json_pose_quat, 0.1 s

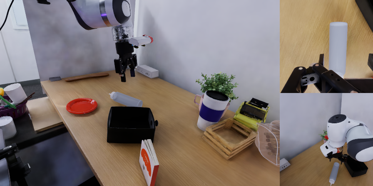R 654 214 145, 8 -19 -98, -94 -34 -1, 78. Camera 246 -275 399, 63 63 -45, 74 -67 9
{"arm": {"position": [0.654, 0.214, 0.145], "rotation": [0.055, 0.814, -0.571, 0.088], "gripper": 0.078}}

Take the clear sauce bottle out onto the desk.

{}
